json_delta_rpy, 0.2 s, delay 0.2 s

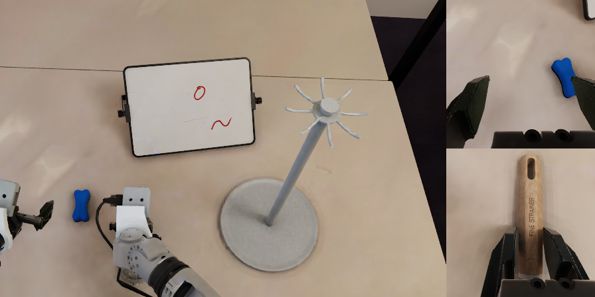R 369 87 13, 62 0 -79, 0 -100 0, 25. L 379 288 93, 81 -19 -55, -22 -98 2, 81. Camera 10 22 917, 51 -11 -85, -3 -99 11

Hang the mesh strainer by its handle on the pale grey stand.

{"right": {"position": {"x": -0.5, "y": -0.1, "z": 0.2}, "rotation": {"roll": 0.0, "pitch": 0.2, "yaw": 0.0}, "grip": 0.00}, "left": {"grip": 1.00}}
